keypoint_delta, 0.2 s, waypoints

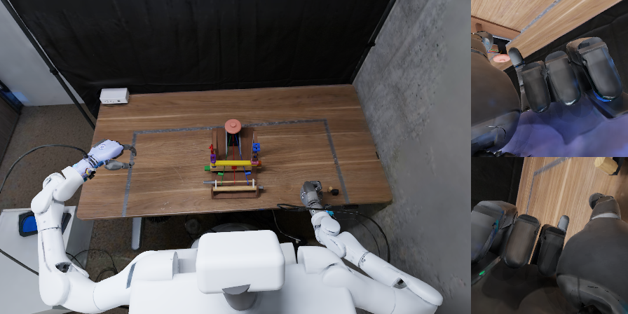R 380 1230 518, 71 38 60, 62 7 -78, 37, tips -63 -143 237, -60 -189 237, -27 -148 136, -6 -149 133, 15 -156 127. L -406 1031 560, 37 91 20, 9 -25 96, 24, tips -53 155 228, -52 186 228, -23 156 128, -5 159 123, 14 165 116. Camera 1304, 0 87 48, 100 0 0

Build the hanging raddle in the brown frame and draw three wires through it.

R515512490505491498501487505t500500500i500501500m500500500 L500500500500499504500501496t500500500i500499500r500500500
